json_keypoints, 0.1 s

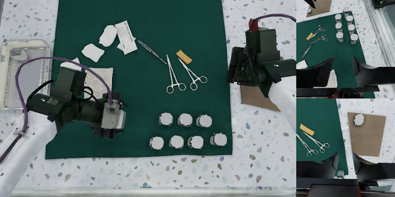R 414 -260 91, 45 -10 -89, -15 -99 3, 49. L 281 91 122, -7 -85 -53, -98 14 -10, 64. Camera 160 8 843, 24 2 -97, 0 -100 -2
{"right": {"points": [359.8, -248.7, 197.7, 419.0, -226.4, 90.1, 408.7, -294.3, 92.3]}, "left": {"points": [289.8, 192.6, 185.1, 240.3, 96.9, 117.9, 322.6, 84.9, 126.3]}}

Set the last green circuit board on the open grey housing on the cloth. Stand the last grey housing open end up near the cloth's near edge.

{"right": {"points": [425.3, -296.1, 182.9, 486.6, -264.9, 78.0, 480.5, -337.4, 78.1]}, "left": {"points": [315.7, 257.7, 199.8, 272.0, 177.3, 112.6, 351.0, 167.8, 118.2]}}
